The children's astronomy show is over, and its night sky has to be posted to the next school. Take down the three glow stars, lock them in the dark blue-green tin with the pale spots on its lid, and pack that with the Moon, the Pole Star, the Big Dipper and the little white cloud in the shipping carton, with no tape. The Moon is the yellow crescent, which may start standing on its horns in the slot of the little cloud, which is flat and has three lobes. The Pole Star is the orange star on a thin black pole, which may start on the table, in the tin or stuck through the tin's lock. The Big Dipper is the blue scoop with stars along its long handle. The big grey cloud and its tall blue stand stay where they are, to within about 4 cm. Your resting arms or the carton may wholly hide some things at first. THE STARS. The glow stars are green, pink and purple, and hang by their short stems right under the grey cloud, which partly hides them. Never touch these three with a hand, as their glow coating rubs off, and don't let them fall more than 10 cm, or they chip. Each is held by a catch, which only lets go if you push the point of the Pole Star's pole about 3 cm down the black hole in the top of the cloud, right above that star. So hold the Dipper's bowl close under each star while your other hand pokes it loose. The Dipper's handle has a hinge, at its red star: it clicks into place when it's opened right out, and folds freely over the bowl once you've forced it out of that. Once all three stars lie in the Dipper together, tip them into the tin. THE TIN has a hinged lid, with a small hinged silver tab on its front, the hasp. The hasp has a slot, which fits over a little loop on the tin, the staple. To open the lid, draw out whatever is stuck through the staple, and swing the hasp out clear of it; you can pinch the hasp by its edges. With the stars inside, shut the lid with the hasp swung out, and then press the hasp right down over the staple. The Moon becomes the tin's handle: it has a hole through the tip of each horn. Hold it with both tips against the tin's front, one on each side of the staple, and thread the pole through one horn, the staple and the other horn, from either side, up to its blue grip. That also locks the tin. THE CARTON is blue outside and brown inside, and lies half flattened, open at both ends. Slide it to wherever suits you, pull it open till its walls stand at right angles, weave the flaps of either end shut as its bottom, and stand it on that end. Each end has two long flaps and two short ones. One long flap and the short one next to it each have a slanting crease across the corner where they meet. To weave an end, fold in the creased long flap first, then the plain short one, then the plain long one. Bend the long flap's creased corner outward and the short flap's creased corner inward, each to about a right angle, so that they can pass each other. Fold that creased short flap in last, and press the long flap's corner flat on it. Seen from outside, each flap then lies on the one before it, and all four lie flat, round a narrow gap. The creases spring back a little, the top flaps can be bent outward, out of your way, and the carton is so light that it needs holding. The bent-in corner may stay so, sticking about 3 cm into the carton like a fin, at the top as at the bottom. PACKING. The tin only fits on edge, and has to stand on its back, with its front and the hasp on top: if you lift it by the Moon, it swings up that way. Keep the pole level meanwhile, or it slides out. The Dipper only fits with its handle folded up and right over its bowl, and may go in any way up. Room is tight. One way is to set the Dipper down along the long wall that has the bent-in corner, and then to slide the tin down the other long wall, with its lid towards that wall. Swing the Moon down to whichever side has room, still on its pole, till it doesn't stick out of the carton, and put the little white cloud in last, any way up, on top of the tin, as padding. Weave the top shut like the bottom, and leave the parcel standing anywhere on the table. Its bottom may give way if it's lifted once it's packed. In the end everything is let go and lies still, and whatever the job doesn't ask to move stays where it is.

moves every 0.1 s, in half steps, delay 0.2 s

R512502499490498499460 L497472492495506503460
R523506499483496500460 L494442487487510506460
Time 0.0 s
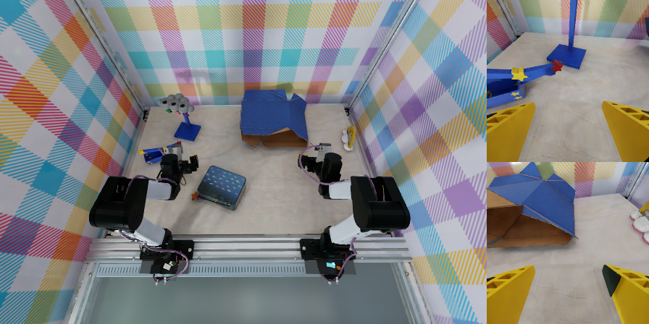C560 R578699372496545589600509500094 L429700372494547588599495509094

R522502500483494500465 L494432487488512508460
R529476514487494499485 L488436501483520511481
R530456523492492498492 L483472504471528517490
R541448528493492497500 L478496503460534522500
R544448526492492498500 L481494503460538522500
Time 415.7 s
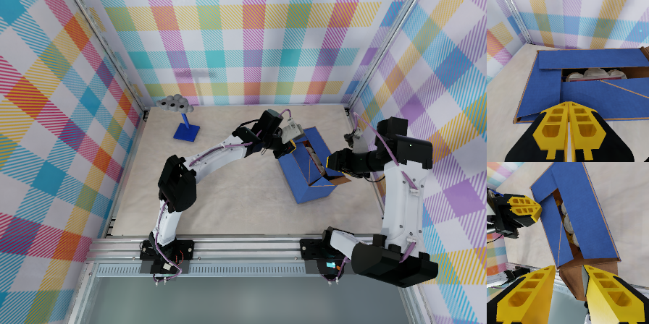C560 R573650329462586535590544491037 L549665360579557523527501404000

R497520492473508499500 L496508498
R496518491476506500500 L496508498
R496522491476502500500 L496508498
R496522491476502500500 L496508498
R493522490476500500500 L496508498
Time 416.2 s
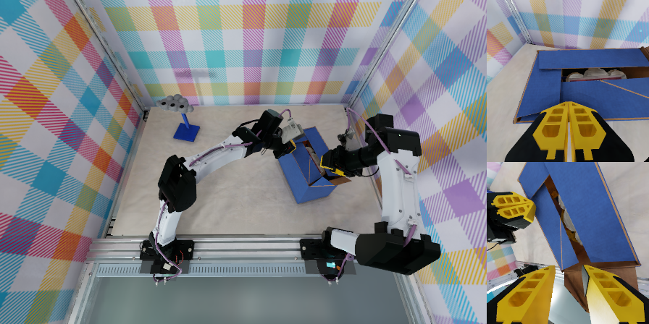C560 R570654331458587525586547482037 L549665360579557523527501404000

R492524488476500500500 L496508498
R491524487474500501500 L496510498
R494518484478500500500 L496508498
R496516483480502499500 L496508498
R498512482483500500500 L496508498
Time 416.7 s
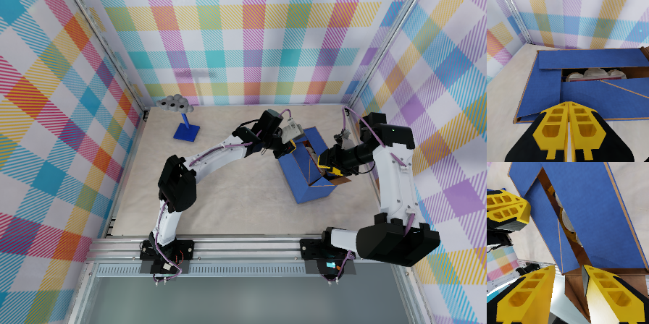C560 R569657332457588519586547479037 L549665360579557523527501404000

R498510482484500498500 L496508498
R498512482484500498500 L496508498
R498510482484500498500 L496508498
R499510484486500497500 L496510498
R501508487491500497500 L496508498
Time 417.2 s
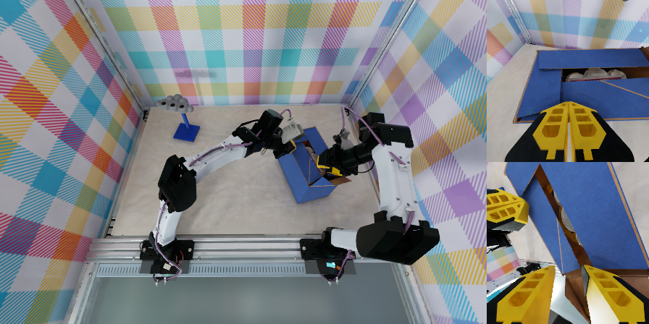C560 R568658332456588516585547477037 L549665360579557523527501404000

R503504491495500496500 L496508498
R507502496 L498508497
R506502498 L496508498
R504502499 L496508498
L497508499
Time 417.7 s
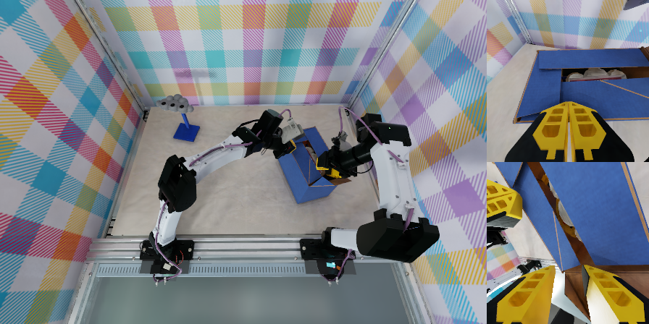C560 R568659330456589512585546475037 L549665360579557523527501404000

L496508498
L497508499
L497508499
R496508508 L496508498
R492518513504500499500 L496508498
R487526516 L496508498
R486528519507500500500 L497508499
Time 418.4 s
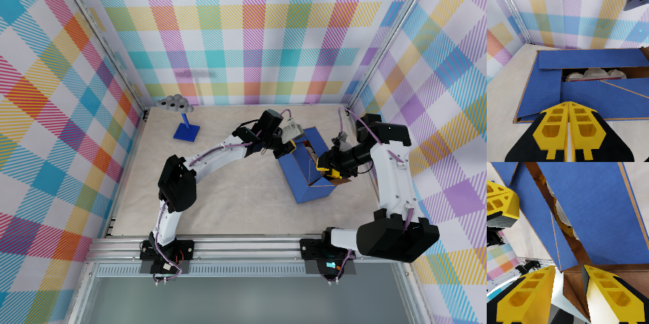C560 R567660329457590510586544474037 L549665360579557523527501404000

R486524519509500499500 L497508499
R485524517509500499500 L496508498
R486508512507500500500 L496508498
R489494505504502502500 L498508497
R484484506503502505500 L496508498
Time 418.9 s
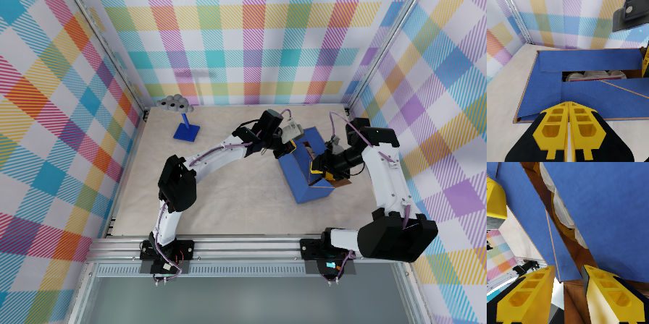C560 R565665330458590509587543475037 L549665360579557523527501404000

R483476507504502507500 L496508498
R480468509504504509500 L497508499
R476460511506504513500 L496508498
R473456513507504514500 L496508498
R472454516510504515500 L496508498
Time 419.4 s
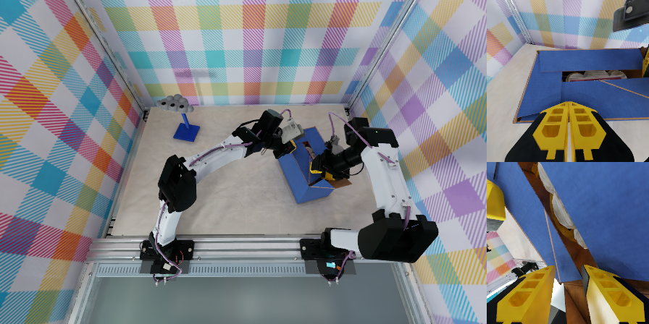C560 R565664330459591510587542474037 L549665360579557523527501404000

R474462515510502515500 L498508497
R476468514510500515500 L498508497
R476472514510498515500 L496508498
R476472514510498515500 L497508499
R477472513510498515500 L497508499
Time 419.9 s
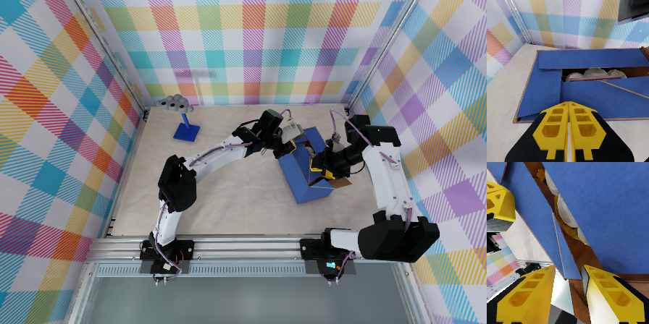C560 R564662330459590511586543471037 L549665360579557523527501404000

R477472513510498515500 L496508498
R480476513509498513500 L497508499
R485484510507498510500 L497508499
R493492507505500504500 L496508498
R499498506 L496508498
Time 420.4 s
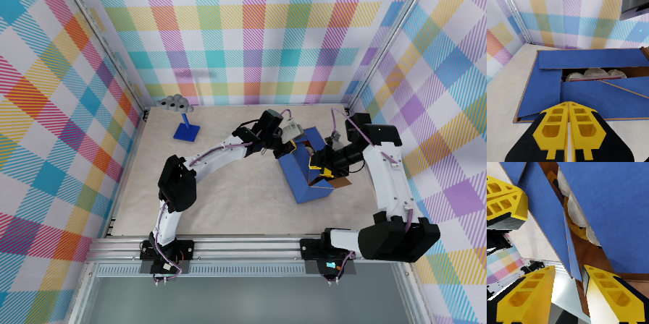C560 R561659331453587513583549473037 L549665360579557523527501404000

R503500505 L496508498
R505500504 L496508498
R505500504 L496508498
R505500504 L496508498
R505500504 L498508497
R505500504 L498508497
R505500504 L497508499
R504502502 L497508499
R504502499 L497508499
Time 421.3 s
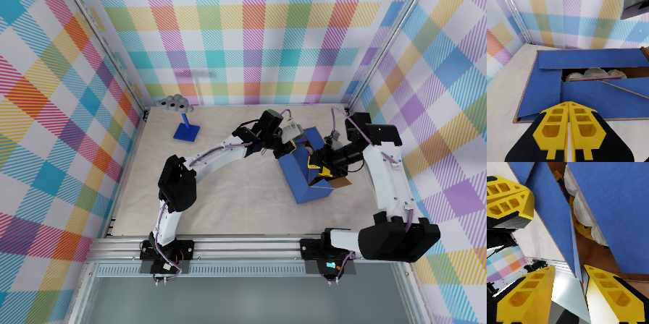C560 R560658332452587513583550474037 L549665360579557523527501404000

R504502499 L496508498
R503502498 L496508498
R503502498 L497508499
R495496503499506503500 L496508498
R486486507499510506500 L496508498
R476482511501512509500 L498508497
R470480516504512509500 L496508498
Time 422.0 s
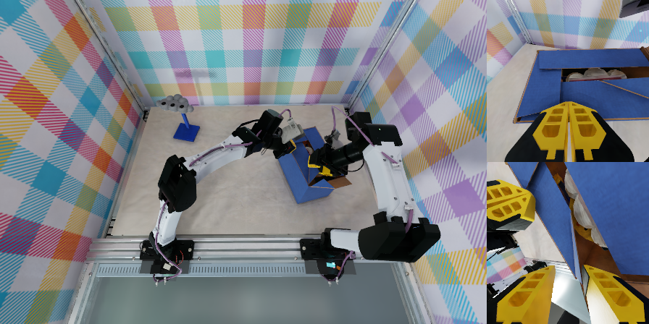C560 R560658332452587514582550473037 L549665360579557523527501404000

R465482516505512511500 L496508498
R463482517509512513500 L497508499
R462486518510510515500 L496508498
R459490518510510515500 L496508498
R458500516509508518500 L496508498
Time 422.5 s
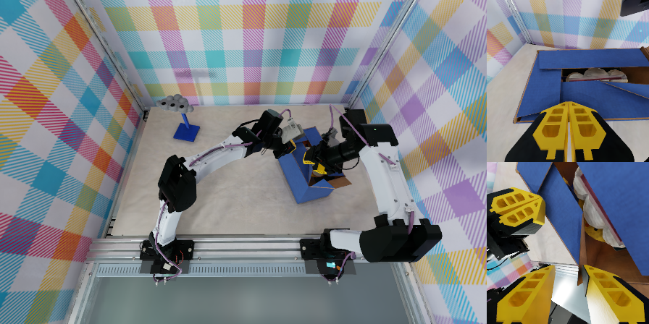C560 R556656335451585518579552468037 L549665360579557523527501404000

R457508515509508520500 L496508498
R459514511507508522500 L496508498
R458516506506506523500 L498508497
R469514501502502518500 L498508497
R478510496500498514500 L496508498
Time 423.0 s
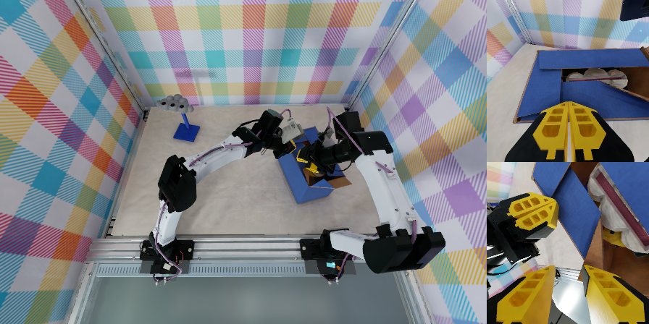C560 R550657337448581527573559466037 L549665360579557523527501404000

R484506494498496511500 L497508499
R484506491497496509500 L497508499
R485508488497494509500 L496508498
R486510483496492508500 L497508499
R498502472493490507500 L497508499
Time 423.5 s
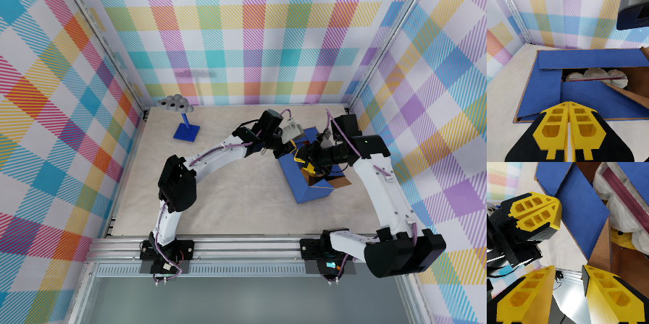C560 R549657337446579529571561466037 L549665360579557523527501404000

R511496459491490508500 L496508498
R525472454490490507500 L498508497
R534450453492492503500 L498508497
R540434459506492494500 L496508498
R545444460513494484500 L497508499
R549472455517494474500 L497508499
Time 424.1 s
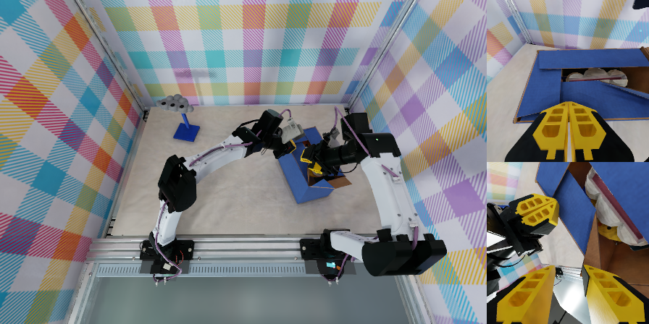C560 R554652335446579529571561466037 L549665360579557523527501404000

R554488452523496466500 L497508499
R558496449525496459500 L497508499
R560502453526498456500 L496508498
R562512456524498453500 L496508498
R563522458520500451500 L496508498
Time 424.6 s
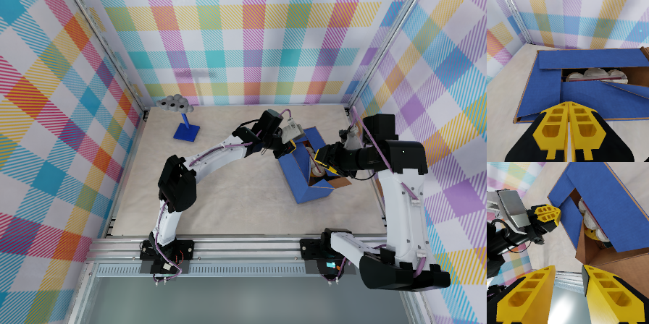C560 R562643329458580543581555477037 L549665360579557523527501404000

R565522461520498451500 L496508498
R567518467523498448500 L496508498
R565514471526496449500 L496508498
R561512473527494451500 L498508497
R555508478529490449500 L498508497
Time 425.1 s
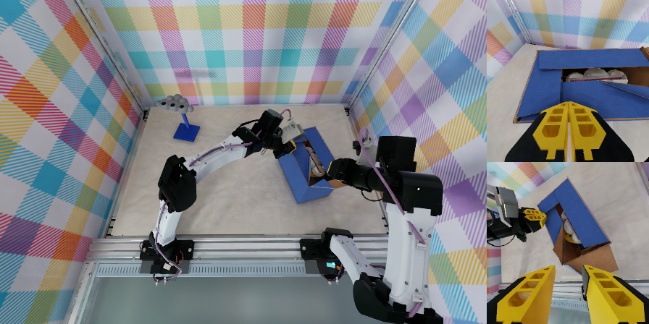C560 R574642319483578560593532484037 L549665360579557523527501404000

R547506480530484451500 L496508498
R529506493522482461500 L497508499
R523506502516484470500 L497508499
R512502507513484479500 L496508498
R513502506513490484500 L496508498
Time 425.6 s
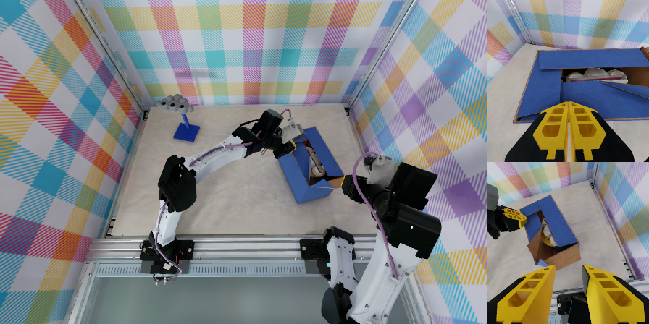C560 R583642312503570571598511485037 L549665360579557523527501404000

R511502505513490487500 L497508499
R506504506511488488500 L497508499
R505504504511490491500 L496508498
R502506503509488492500 L496508498
R497510502508488494500 L498508497
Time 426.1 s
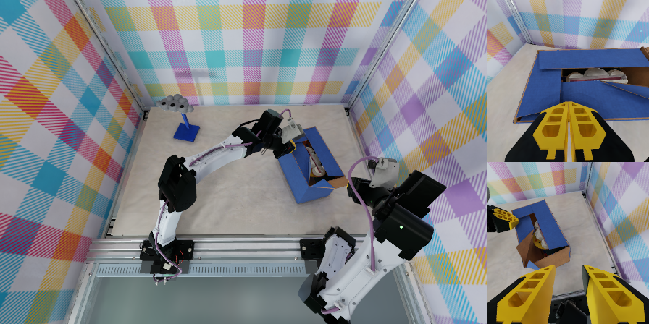C560 R589641311513565575598501482037 L549665360579557523527501404000

R486514504506484498500 L496508498
R479514505504482502500 L496508498
R477514506502484503500 L497508499
R482514505502488506500 L496508498
R484514506502490506500 L496508498
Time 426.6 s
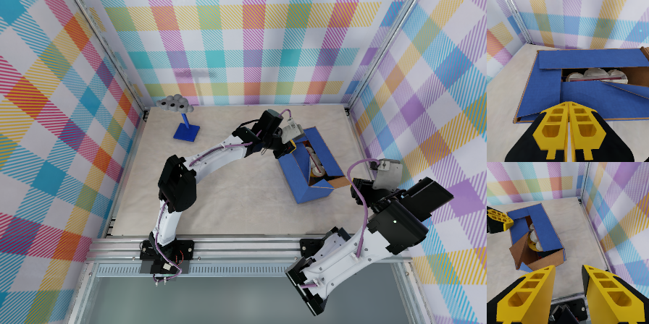C560 R590640311516562577598497483037 L549665360579557523527501404000

R488514503502492506500 L496508498
R488512503501494504500 L498508497
R491506501 L498508497
R496502501 L497508499
L497508499
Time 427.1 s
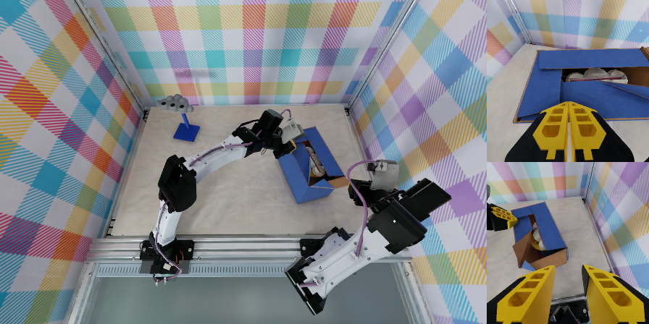C560 R588642312511562578599498487037 L549665360579557523527501404000

L497508499
L496508498
L497508499
R504500502 L496508498
R504500502 L496508498
R506500501 L497508499
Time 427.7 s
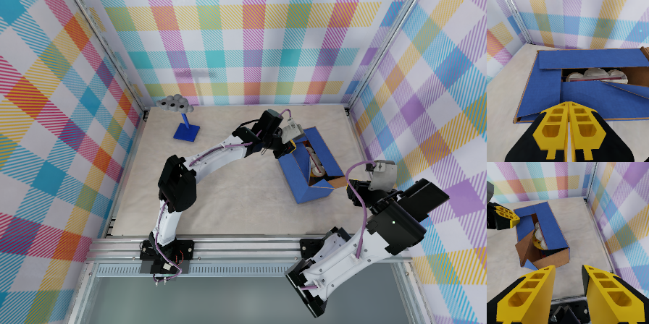C560 R588642312510562578599499488037 L549665360579557523527501404000

R509500499 L496508498
R509498499 L496508498
R506498501 L498508497
L496508498
L496508498
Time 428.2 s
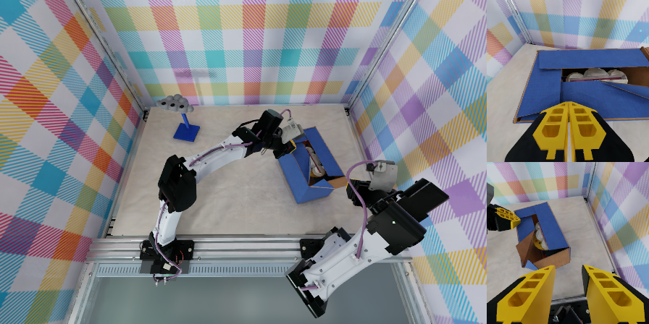C560 R588642312510562578599501487037 L549665360579557523527501404000

L497508499
L498508497
L496508498
L496508498
L497508499
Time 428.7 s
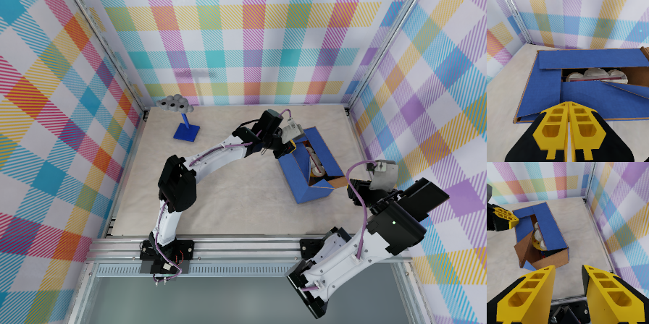C560 R588642312511562578599499487037 L549665360579557523527501404000

R498530494498504497463 L496508498
R497560488497510492463 L496508498
R496562486497512492485 L496508498
R508554490505522497500 L496508498
R526548499511534502500 L496508498
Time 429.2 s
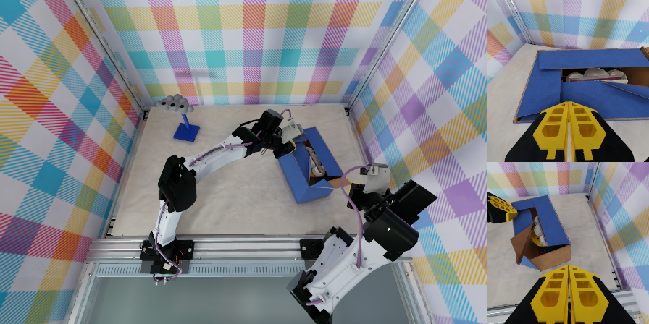C560 R584651310508564577600496493000 L549665360579557523527501404000

R521544513516528506500 L496508498
R507530524522516507500 L498508497
R488502537519498504500 L498508497
R481488539516486502500 L496508498
R490470538514488500500 L497508499
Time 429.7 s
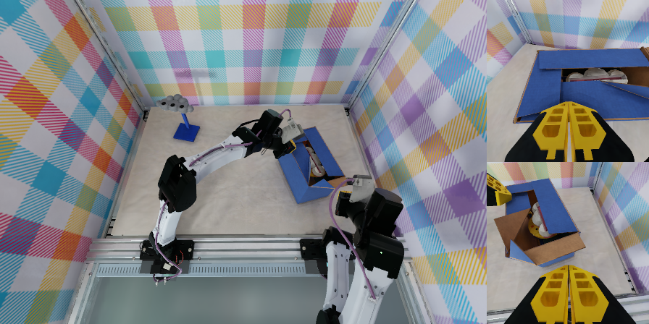C560 R582661311506561579600499493000 L549665360579557523527501404000

R504468538509494499500 L497508499
R496468541504486499500 L496508498
R487462542506478498500 L496508498
R486452541511476498500 L496508498
R487444542515478497500 L496508498
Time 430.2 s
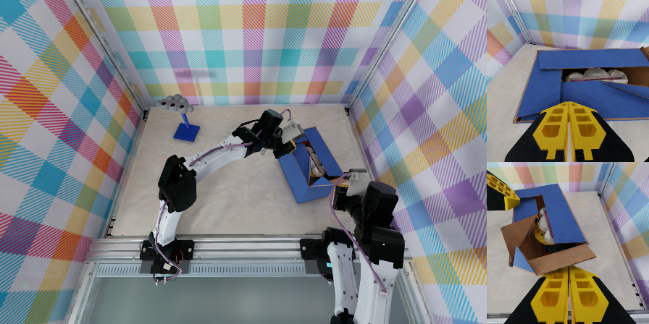C560 R581661317501561579600500499000 L549665360579557523527501404000

R487448545515478497500 L497508499
R486452548515480497500 L496508498
R486460548513482498500 L496508498
R489462548511484498500 L496508498
R486468548511482498500 L496510498
